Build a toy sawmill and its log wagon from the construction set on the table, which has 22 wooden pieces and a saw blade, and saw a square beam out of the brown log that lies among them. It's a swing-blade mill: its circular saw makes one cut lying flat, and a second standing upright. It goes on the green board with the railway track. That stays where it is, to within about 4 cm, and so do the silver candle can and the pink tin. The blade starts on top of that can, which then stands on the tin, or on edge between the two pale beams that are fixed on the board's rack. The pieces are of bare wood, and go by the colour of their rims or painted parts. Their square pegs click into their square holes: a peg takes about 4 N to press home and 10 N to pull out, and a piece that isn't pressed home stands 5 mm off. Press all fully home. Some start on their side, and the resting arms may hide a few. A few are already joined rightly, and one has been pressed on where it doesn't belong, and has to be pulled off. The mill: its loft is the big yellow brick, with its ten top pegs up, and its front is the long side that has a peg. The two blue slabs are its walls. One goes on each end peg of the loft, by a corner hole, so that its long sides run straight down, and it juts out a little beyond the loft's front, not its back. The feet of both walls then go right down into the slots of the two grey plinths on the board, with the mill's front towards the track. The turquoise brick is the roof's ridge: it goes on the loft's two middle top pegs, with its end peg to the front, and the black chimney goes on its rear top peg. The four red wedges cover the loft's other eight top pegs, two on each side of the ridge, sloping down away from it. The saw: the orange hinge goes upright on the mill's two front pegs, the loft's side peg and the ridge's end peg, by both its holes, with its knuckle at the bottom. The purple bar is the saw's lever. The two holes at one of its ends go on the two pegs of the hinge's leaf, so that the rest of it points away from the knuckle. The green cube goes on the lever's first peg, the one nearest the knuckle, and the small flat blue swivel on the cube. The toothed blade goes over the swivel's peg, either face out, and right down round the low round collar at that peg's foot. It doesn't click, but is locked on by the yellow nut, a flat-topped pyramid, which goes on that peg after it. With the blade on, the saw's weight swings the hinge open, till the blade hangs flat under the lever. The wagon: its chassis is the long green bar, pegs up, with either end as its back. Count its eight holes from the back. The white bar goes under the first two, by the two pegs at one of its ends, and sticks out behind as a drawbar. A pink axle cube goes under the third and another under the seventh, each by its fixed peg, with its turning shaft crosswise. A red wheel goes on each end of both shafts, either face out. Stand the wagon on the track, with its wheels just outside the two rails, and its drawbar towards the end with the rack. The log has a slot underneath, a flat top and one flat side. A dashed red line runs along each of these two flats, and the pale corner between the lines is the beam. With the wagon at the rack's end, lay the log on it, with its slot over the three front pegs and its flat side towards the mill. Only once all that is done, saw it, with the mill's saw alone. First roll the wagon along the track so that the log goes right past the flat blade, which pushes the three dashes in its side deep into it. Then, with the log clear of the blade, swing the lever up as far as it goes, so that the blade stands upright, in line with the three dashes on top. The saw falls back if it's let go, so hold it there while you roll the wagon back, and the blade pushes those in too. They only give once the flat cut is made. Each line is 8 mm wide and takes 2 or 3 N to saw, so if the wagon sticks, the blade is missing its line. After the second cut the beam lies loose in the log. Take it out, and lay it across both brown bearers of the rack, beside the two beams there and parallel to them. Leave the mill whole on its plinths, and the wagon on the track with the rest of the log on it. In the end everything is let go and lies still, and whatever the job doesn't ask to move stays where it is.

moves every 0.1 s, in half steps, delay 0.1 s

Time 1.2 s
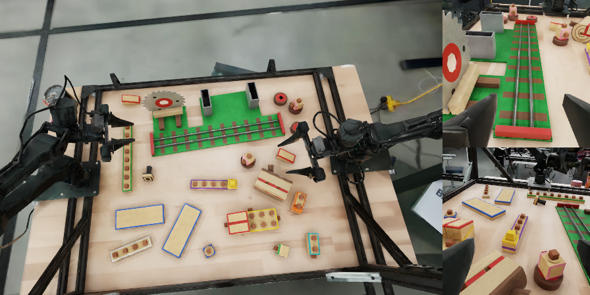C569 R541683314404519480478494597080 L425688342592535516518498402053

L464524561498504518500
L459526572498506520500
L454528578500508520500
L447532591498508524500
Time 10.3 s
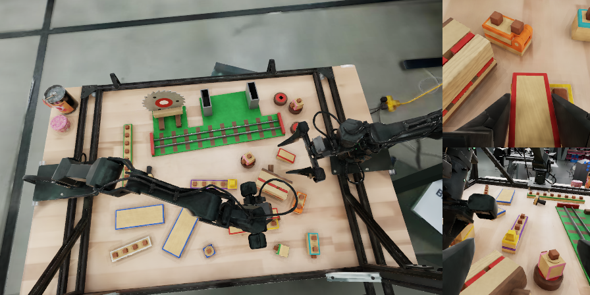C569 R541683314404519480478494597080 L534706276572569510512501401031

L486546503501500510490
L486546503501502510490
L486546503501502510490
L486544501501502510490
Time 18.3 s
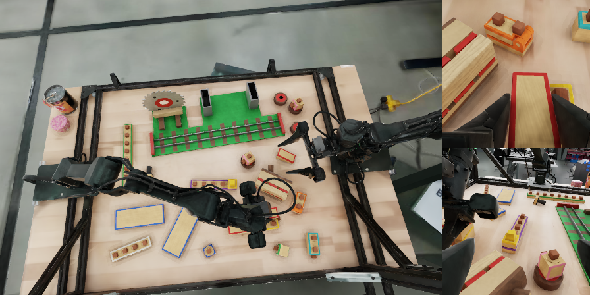C569 R541683314404519480478494597080 L534705277573568509513500401031

L500508500
L500508500
L500506500
L500506500
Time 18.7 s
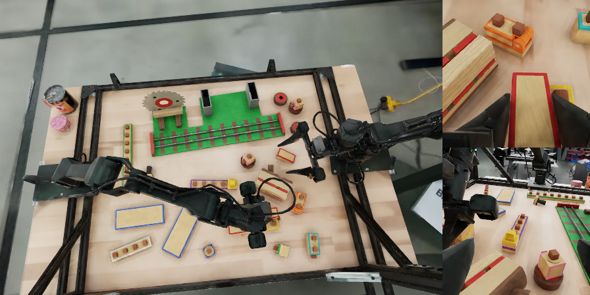C569 R541683314404519480478494597080 L534705277573567509513500401031

L498504500
L498504500
L498506500
L498504500
L500502500
L498504500
L500502500
L500498500
L498494502
L498494502
L498496504
hold
L502494502
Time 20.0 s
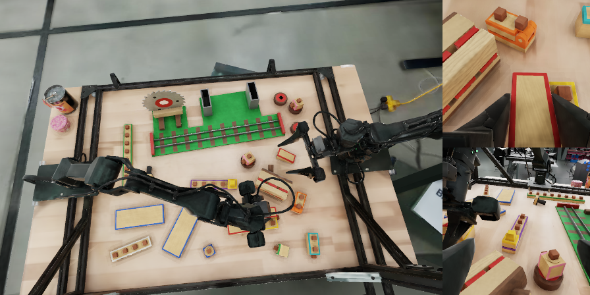C569 R541683314404519480478494597080 L533707277572569510513501401031

L506490501
L506492499
L506488497
L504490496
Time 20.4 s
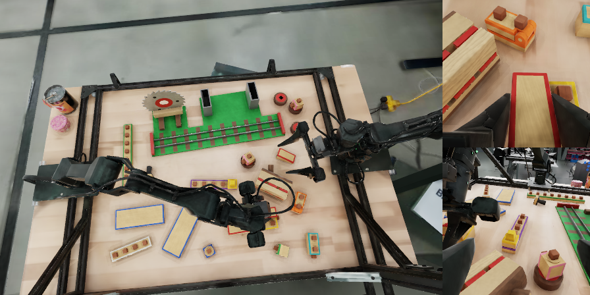C569 R541683314404519480478494597080 L533707277572569510513501401031

L502490498
L500490500
L502492500
L504492500
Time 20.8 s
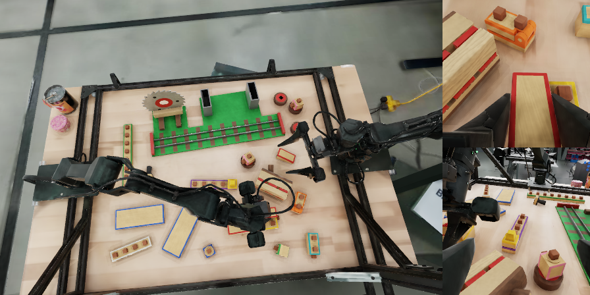C569 R541683314404519480478494597080 L533707277572568510513500401031

L504492500
L504492500
L504496500
L504496500
L502494498
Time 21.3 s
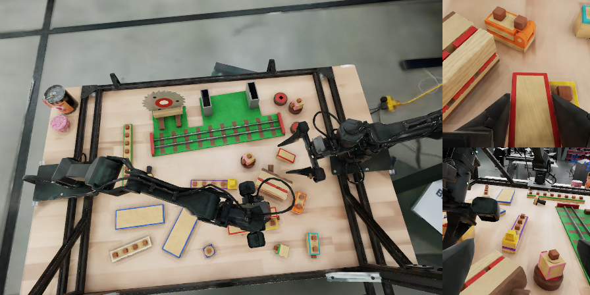C569 R541683314404519480478494597080 L533707277572568510513500401031

L502496500
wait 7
L498506502500500502490
L496512500
L496516502502500504490
L494520499
L494524501501500506490
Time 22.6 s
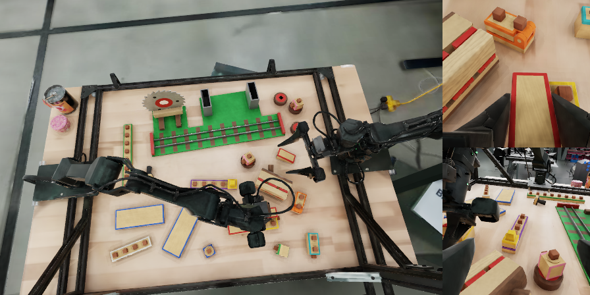C569 R541683314404519480478494597080 L533707277573568510513500401031

L492528501501500506490
L494528501501500506490
L492532501501502508490
L492530499501502506490
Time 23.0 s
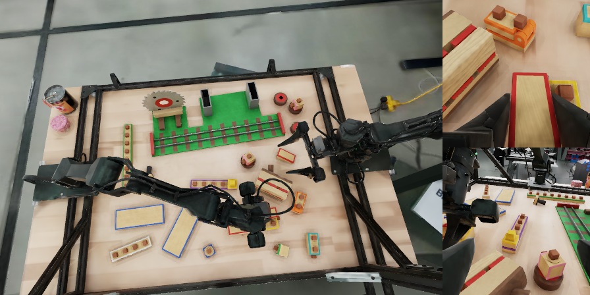C569 R541683314404519480478494597080 L533708277572568510513501401031

L492526501
L490530503501500508490
L490534501501500508490
L490532501501500508490
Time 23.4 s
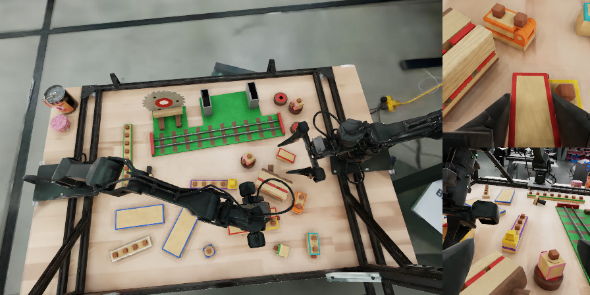C569 R541683314404519480478494597080 L533708277572568510513501401031

L490530501501500506490
L492528503501500506490
L492530503501500506490
L490530501501500508490
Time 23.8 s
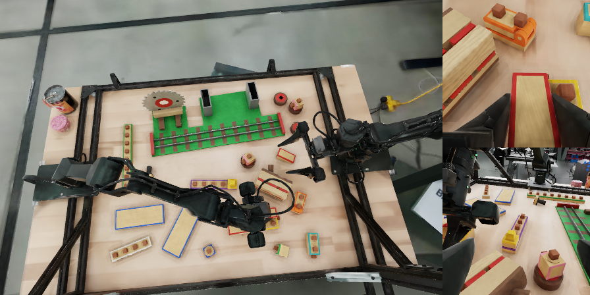C569 R541683314404519480478494597080 L533708277573568510513501401031

L490528503501500508490
L492528503501500506490
L492530503501500506490
L490532501501502508490
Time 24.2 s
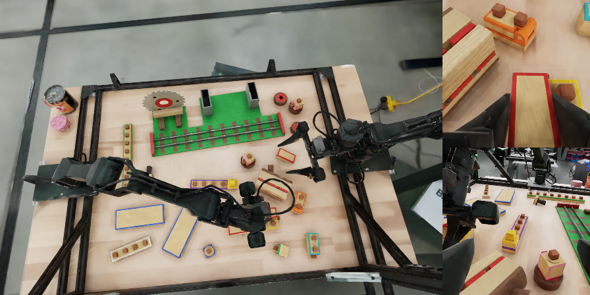C569 R541683314404519480478494597080 L533708277572568510513501401031

L490530501501502506490
L490530501501500506490
L490530503501500508490
L490528501501500508490
L490530501501500508490
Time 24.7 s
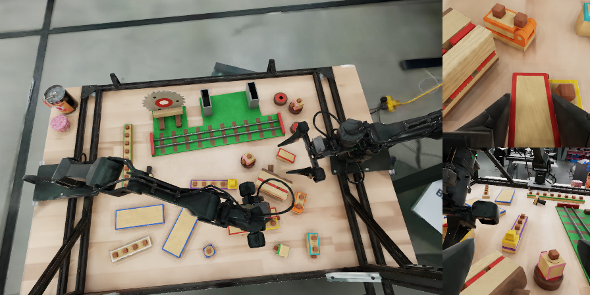C569 R541683314404519480478494597080 L533708277573568510513501401031

L492528501501500506490
L492528503501502506490
L490530501501502508490
L490530503501500508490
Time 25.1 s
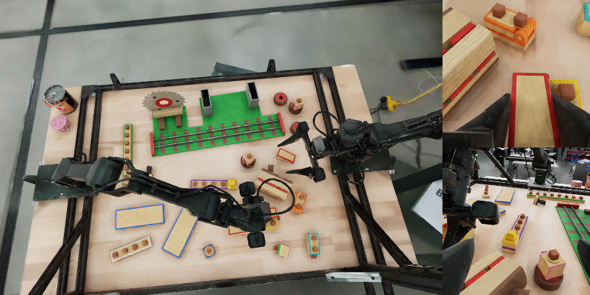C569 R541683314404519480478494597080 L533708277572568510513501401031

L490528499501500506490
L490530501501500506490
L490530503501500506490
L490528501501500506490
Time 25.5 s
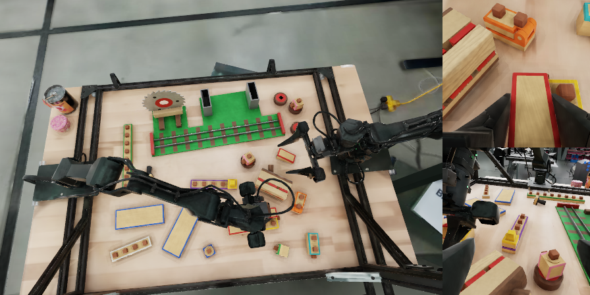C569 R541683314404519480478494597080 L533708277572568510513501401031

L492528503501500508490
L490530503501502508490
L490530501501502506490
L490530501501500506490
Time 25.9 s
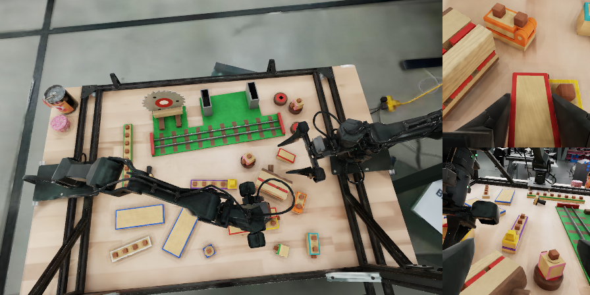C569 R541683314404519480478494597080 L533708277573568510513500401031

L490528499501500508490
L492528503501500508490
L492528501501500506490
L490528501501500506490
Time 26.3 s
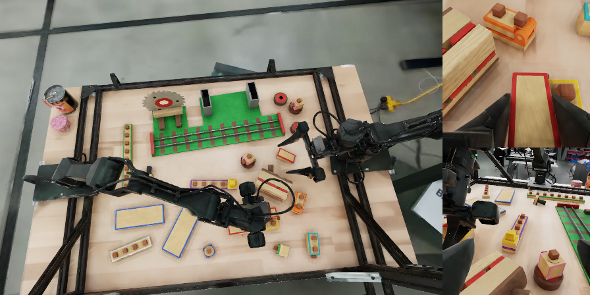C569 R541683314404519480478494597080 L533708277572568510513500401031

L490530501501500508490
L490530503501500508490
L492526501501502506490
L490530501501502506490
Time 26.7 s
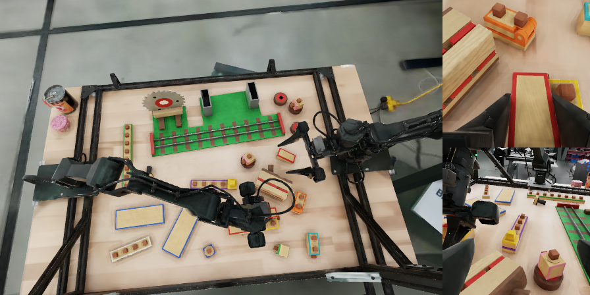C569 R541683314404519480478494597080 L533708277572568510513500401031

L490532503501500508490
L490530501501500508490
L492528501501500506490
L492528501501500506490
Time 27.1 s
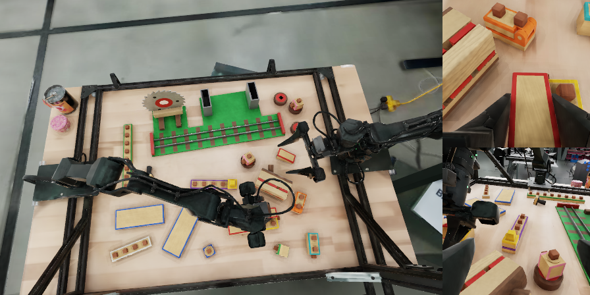C569 R541683314404519480478494597080 L533708277572568510513500401031

L490530501501500506490
R506508505512490485500 L498504500500500500490
R509518511523480472500 L506478499499500494490
R515518516534470459500 L504486502498500496514
R516518518541464452500 L500498500500500500505
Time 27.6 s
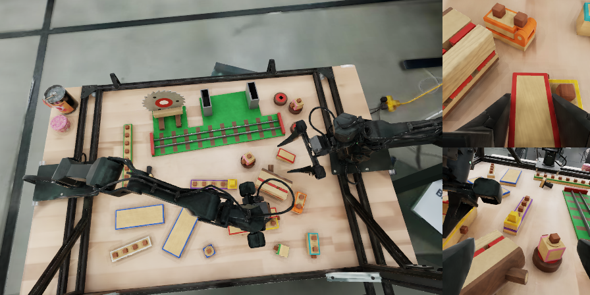C569 R543688316410535475469489594080 L533708277572568510513500401031

R518522520546460446500
R520524524548456444500
R521530526550454439500 L484488498
R521530530553454437500 L468472497
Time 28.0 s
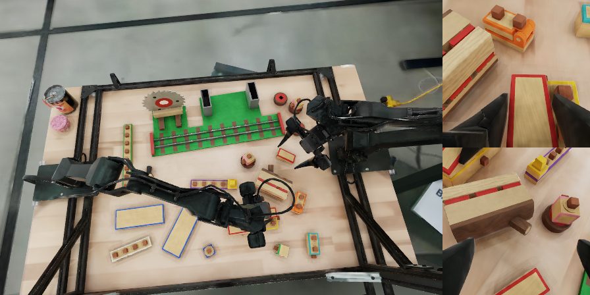C569 R548694319441574469437482576080 L533708277573568509513500401036

R521532532555454435500 L458466496
R519528532555454437500 L456464496
R514522525543462450500 L474478499
R506516521534472461500 L490494499
